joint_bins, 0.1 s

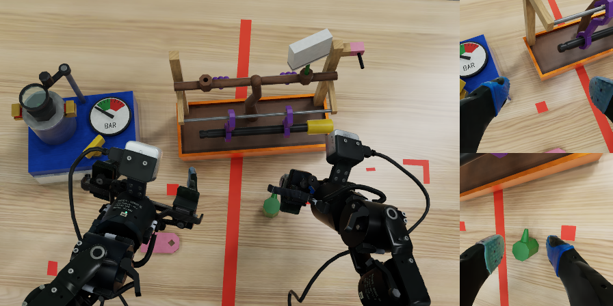R joints 1 22 -19 86 50 -9 -46, 299 -103 72, 47 38 -80, -1 -90 -43, 38. L joints 8 -31 33 106 -26 22 23, 299 93 137, 81 -22 -55, -25 -97 2, 77. Camera 54 -15 910, 33 2 -94, 6 -100 0

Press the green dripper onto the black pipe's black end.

133 130 120 129 121 129 121 104 128 128 128 128 128 128 128 210
